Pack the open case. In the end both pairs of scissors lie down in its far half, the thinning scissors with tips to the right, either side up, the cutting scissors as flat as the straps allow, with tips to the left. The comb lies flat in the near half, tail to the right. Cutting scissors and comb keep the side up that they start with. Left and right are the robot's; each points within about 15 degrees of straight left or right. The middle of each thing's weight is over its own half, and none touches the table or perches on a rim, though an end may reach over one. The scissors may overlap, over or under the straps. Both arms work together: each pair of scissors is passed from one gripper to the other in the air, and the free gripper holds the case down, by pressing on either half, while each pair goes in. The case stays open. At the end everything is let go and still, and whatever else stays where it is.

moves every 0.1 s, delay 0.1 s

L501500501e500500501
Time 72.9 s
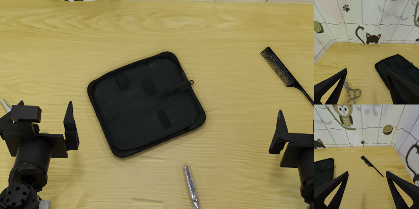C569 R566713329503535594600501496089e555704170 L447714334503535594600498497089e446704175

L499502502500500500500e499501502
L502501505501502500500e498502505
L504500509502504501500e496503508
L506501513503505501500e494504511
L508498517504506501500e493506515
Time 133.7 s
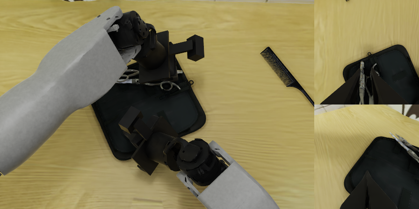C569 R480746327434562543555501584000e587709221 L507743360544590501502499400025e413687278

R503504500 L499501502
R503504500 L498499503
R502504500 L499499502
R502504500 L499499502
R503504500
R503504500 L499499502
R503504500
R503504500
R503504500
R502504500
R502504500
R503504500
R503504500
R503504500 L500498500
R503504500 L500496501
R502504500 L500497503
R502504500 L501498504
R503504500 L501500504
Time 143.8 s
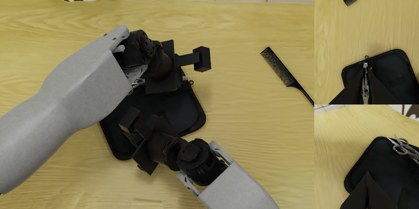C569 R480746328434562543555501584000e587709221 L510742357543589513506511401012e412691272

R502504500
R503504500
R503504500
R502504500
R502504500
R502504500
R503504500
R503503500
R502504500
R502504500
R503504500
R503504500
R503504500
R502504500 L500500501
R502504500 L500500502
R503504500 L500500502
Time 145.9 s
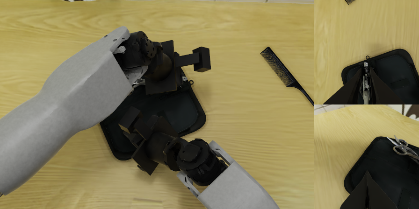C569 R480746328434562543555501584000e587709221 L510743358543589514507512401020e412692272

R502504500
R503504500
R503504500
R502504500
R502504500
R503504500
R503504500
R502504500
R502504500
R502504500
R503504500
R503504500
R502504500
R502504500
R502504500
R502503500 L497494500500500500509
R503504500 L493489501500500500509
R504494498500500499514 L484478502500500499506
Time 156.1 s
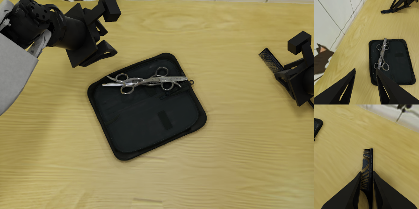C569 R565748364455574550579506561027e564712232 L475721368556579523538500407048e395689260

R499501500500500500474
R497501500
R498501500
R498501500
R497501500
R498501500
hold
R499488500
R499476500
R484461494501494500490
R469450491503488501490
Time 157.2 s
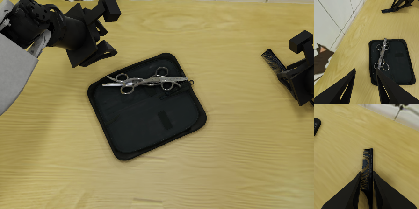C569 R566744362457577548579507560027e565712231 L475721368556579523538500407048e395689260

R452462485504482501490
R444481480504478501490e497501494
R439493475503476501490e494502494
R439496474502477501490
R437492474502477502490
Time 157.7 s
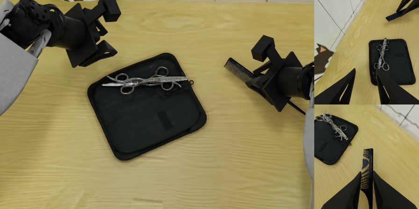C569 R539738352443576532554504584027e567712229 L475721368556579523538500407048e395689260

R440490477503477501490
R443490478503477501490
R444489478503477501490
R442489477503477501490e504497514
R441490477502477501490e505497517
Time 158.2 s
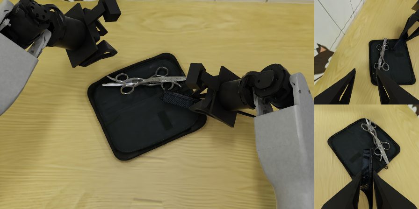C569 R509738339436576510518501598027e566712230 L475721368556579523538500407048e395689260

R448490480502478501490
R454489484502480502490
R465488489502486502490
R474489493501491502490e504496515
R485489496501494503490e508497511
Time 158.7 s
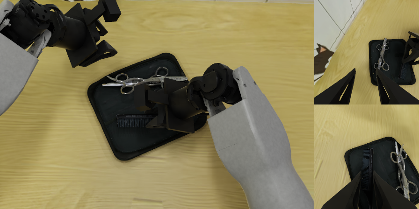C569 R489738331436577493490500599027e566711236 L475721368556579523538500407048e395689260

R496490500501497502490
R502490504
R498491499
R495490498501498502490
R495491498500498502490
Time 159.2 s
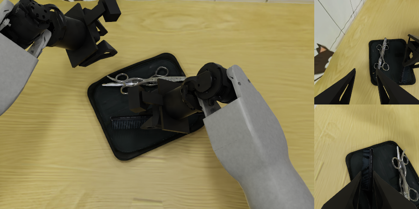C569 R489738331436577493489500599027e568710237 L475721368556579523538500407048e395689260

R495491498500498502490
R495490498501497502490
R495490498501497502490
R495491498500498502490
R495490499
R495490499501498502490
R495490499501498502490
R496499498500496502490
R497509497500494502490
R498508497500494502490
R497502498500496502490e510497508
R496495498500497502490e512496509
R499492500501497501490
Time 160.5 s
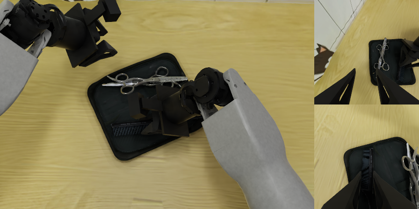C569 R489745329437577489484501599027e569710238 L475721368556579523538500407048e395689260

R498491502
R496491500500498502490
R495490499500498503514
R495490499500498503512
R495490499500498503510
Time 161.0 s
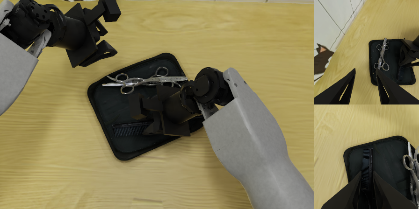C569 R490745330438577489484501599036e571710239 L475721368556579523538500407048e395689260

R494490499500498502500
R494490499501498502500
R495490499501498502500
R495489499500498503500
R494490499500498503500
R494490499501498502500
R494490498500498502500
R495490498500497503500
R494490499500498503500
R494490499501498502500
R494490498501498502500
R495490498500498502500
R495490499500498503500
R495489499500498503500
R494490498501498502500
R494490499501498502500
R495479499500497503500
R496467499500497503500
R503451501501498502500
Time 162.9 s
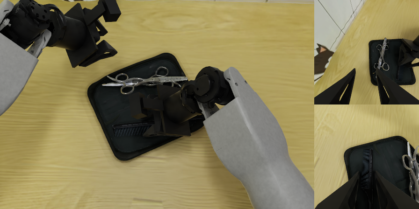C569 R490742330438577488484502599037e573709241 L475721368556579523538500408048e395689260

R511441505502498502500e526490519
R516441506502498503500e534487522
R521446507502498501500
R514460503
R505472499501497502500
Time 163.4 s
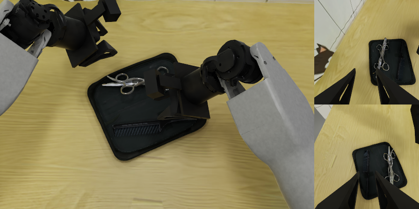C569 R500720334438578491486500599037e583705246 L475721368556579523538500408048e395689260

R496483495500497503500e516492510
R495489495500497502500e514493508
R500491497
R500489500
R496490497500498502500
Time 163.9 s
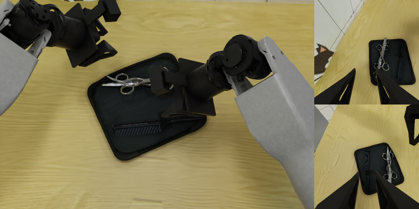C569 R500718333437577490485501599037e587703249 L475721368556579523538500408048e395689260

R495491496500497502500
R495491496500497502500
R495491496501497502500
R495490496501497502500
R494491495500498502500
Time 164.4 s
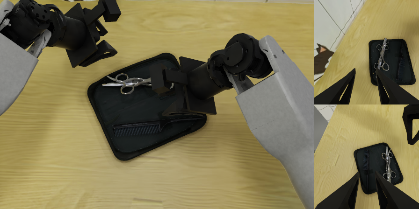C569 R500718333437577490485501599037e587703249 L475721368556579523538500408048e395689260

R494491495500498502500
R494491495500497502500
R495491496500497502500
R495491496501497502500
R495491496501497502500
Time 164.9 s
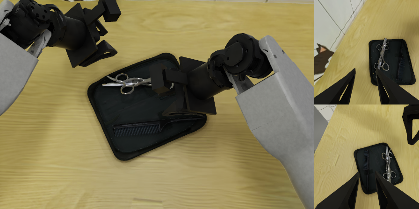C569 R500718333437577490485501599037e587703249 L475721368556579523538500408048e395689260

R495491496500497502500
R495491496500497502500
R494491496500497502500
R494490496500497502500
R495490496501498502500
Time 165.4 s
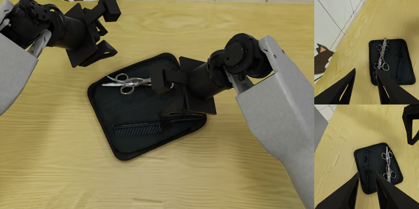C569 R500718333437577490485501599037e587703249 L475721368556579523538500408048e395689260

R495491496501498502500
R495492495500497502500
R495491495500497502500
done
